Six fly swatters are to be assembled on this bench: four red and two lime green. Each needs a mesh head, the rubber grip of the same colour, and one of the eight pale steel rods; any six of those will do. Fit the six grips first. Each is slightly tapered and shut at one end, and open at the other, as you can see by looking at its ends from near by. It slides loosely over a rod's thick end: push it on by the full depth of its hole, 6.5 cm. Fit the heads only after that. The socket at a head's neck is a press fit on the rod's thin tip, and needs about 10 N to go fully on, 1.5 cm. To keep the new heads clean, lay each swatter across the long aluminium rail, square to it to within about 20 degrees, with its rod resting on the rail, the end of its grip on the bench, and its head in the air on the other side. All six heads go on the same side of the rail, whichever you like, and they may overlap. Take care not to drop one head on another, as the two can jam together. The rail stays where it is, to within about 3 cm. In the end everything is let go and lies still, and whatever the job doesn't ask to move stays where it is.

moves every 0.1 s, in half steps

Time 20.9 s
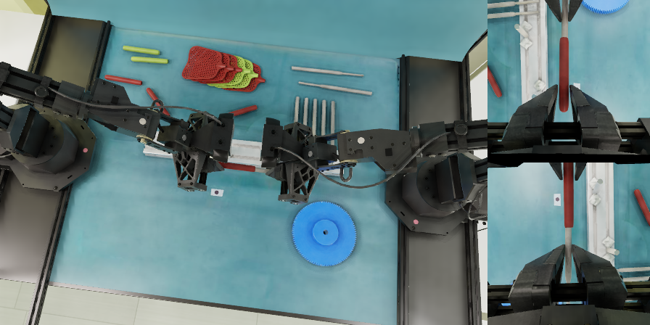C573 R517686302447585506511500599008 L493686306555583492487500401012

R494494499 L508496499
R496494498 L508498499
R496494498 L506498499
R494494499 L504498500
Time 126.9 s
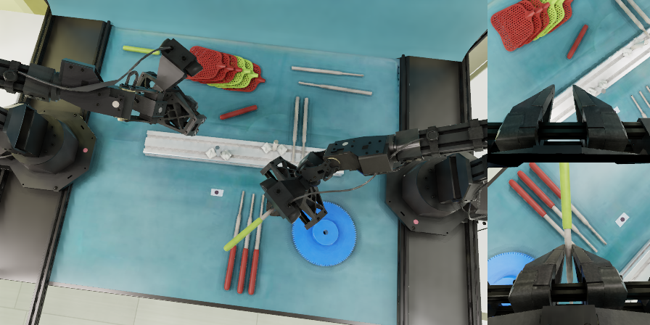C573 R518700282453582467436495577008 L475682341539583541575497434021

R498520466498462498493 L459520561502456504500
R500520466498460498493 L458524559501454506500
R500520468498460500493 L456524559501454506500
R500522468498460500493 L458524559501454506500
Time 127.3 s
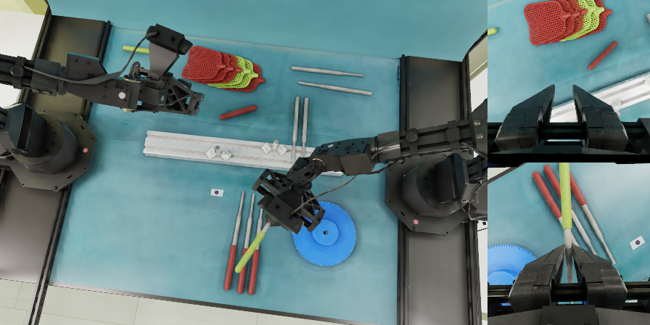C573 R518704277463582457418494557008 L469684351526583549591496458021

R499522470498460500493 L458520559501454506500
R498524468498460500493 L460520559500454504500
R501526470500458500493 L462516559502454504500
R501526472500458500493 L464514558502454504500
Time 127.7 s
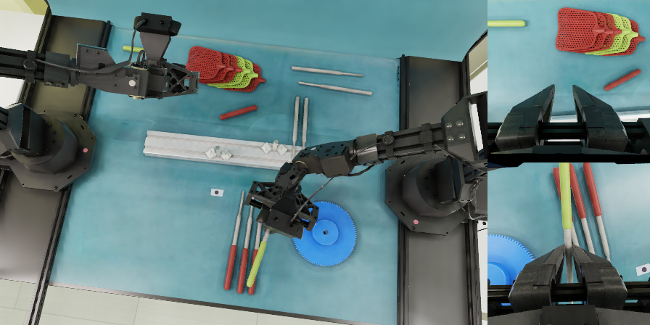C573 R518709273475583450406493534008 L463687360510584554599497486021

R503538472498462496493 L464512558500456502500
R505550473497466492493 L464512558500454502500
R506554481497480488493 L464512556500454502500
R506554485496490486493 L464514554500454502500
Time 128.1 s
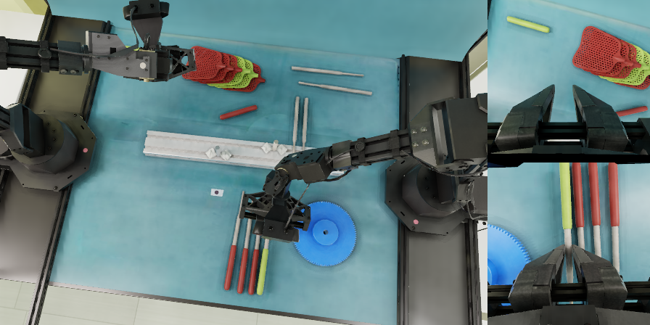C573 R518719270488583446402497518008 L458689370495584554599497514021

R503532492497496490493 L462514555500454502500
R505512491 L462514555500452502500
R503498492 L462512555500452502500
R503494492 L462514555500454502500
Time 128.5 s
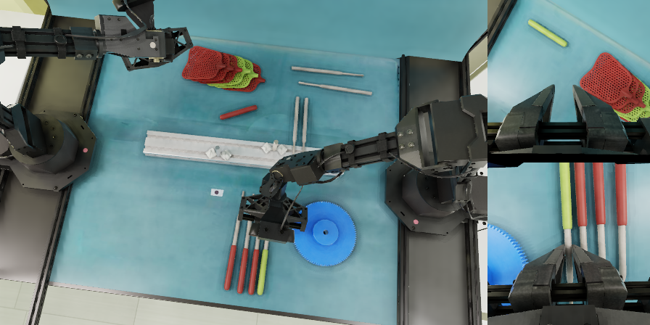C573 R518722270490583445402500518008 L453692380480584550591497542021

R505494491 L462512555500454502500
R505496491 L462512553500454502500
R503494494 L464514552500452500500
R501496494 L463518550500452500500
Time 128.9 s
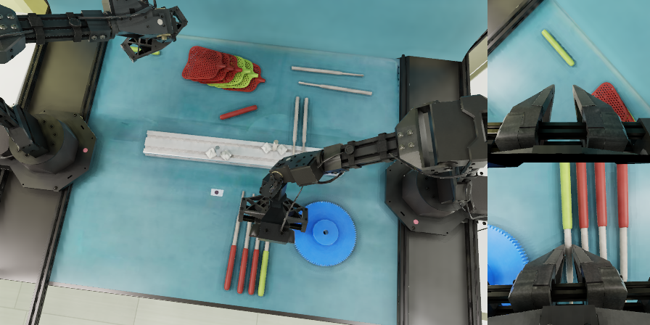C573 R519722269491583445401501517008 L447694389468585542575496566021

R502496498 L463524548498452502500
R500496498 L465528546498454502500
L468536540500454502500
L472540535500454500500
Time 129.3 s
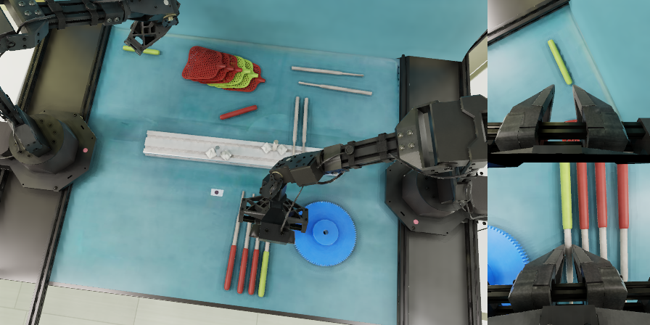C573 R519722269491583444401501517008 L443700398458585531553496585021

L478544523500456502500
L483542514500462502500
L489536505500470502500
L490520501500482502500
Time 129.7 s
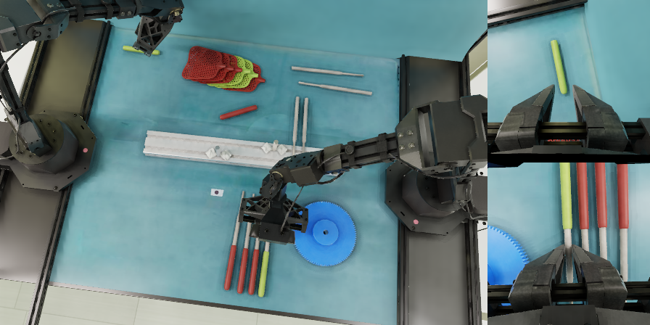C573 R519722269491583444401501517008 L441707400453586521534495594021

L492516499500486502500
L492516497500484502500
L492516497500484502500
L492516497498486502500
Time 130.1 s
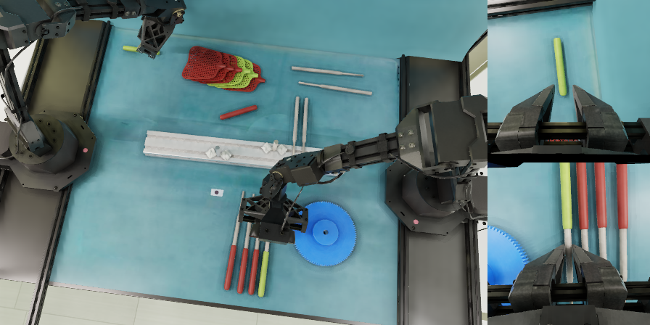C573 R519721269491583445401501517008 L441710401452586517526495596021

L492514497498486504500
L492514497500486502500
L492512497500486502500
L494506497500492502500
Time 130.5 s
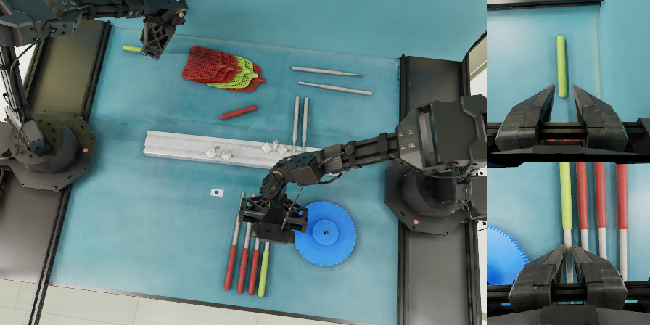C573 R519721269491583445401501517008 L441713400450586514519495598021

L494500497
L492498497
L492498497
L492498497
L492498497
L494496497
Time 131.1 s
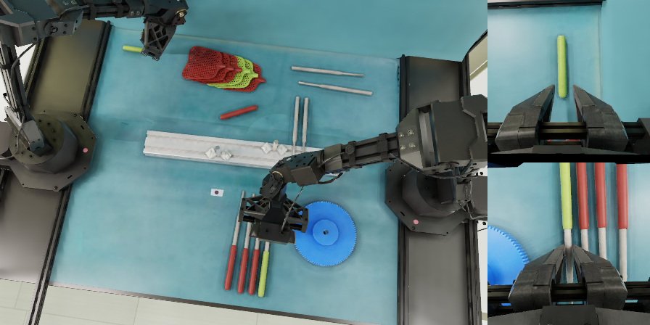C573 R519721269491583445401501517008 L441713400450586513518495598021

L494498497
L496498498
L496498498
L496498498
hold
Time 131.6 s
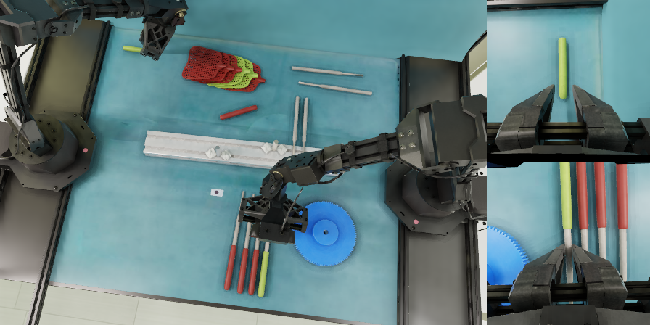C573 R519721269491583445401501517008 L440713400449585513517495598021

hold
hold
hold
R502500500500500500514
R502500500500500500511
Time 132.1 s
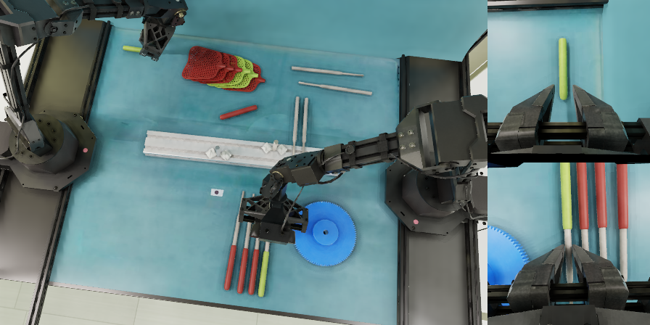C573 R519721269491583445401501517014 L440713400449585513517495598021

R500500500500500500508
hold
hold
R500498500
R500490500500500502500
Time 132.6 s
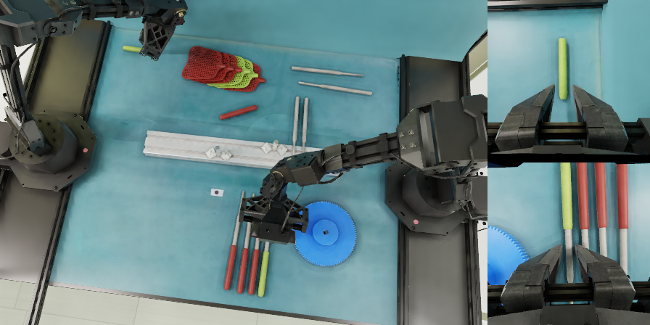C573 R519721269491583445401500517019 L440713400449585513517495598021

R500484500500500504500
R500474500501500508500
R500466500501500510500
R500446500501510506500
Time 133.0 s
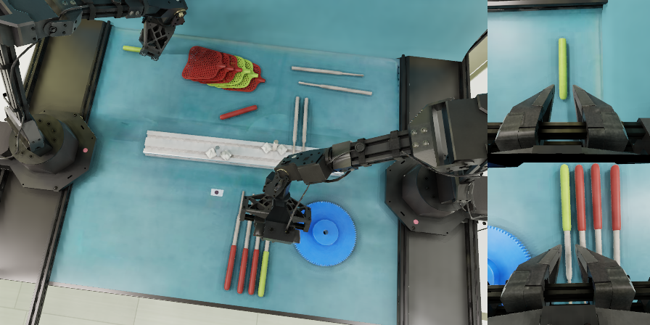C573 R518716269487582445402496518019 L440713400449585513517495598021

R498428500502520502500
R500430502502532498500
R502442504502538498500
R503452510502542498500
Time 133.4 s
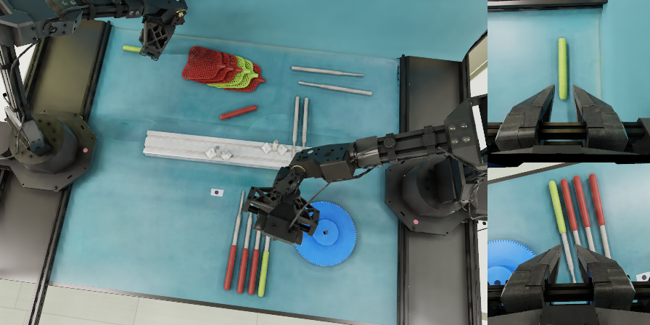C573 R518703270476583450407497537019 L440713400449585513517495598021

R504456516504544498500
R507460523504546498500
R507464529502546498500
R508472537502544498500
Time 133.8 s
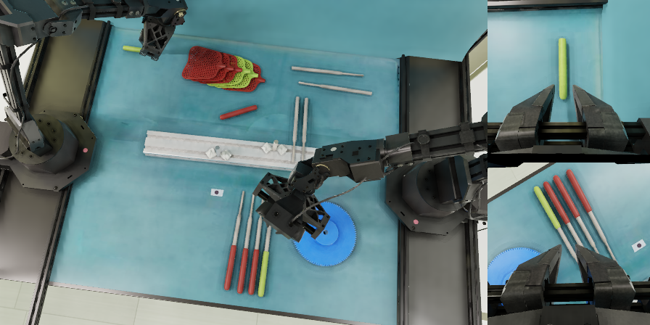C573 R520696274465584459422498562019 L440713400449585513517495598021

R509478543502544498500
R512486549504544498500
R512492555504546496500
R511498557502548496500
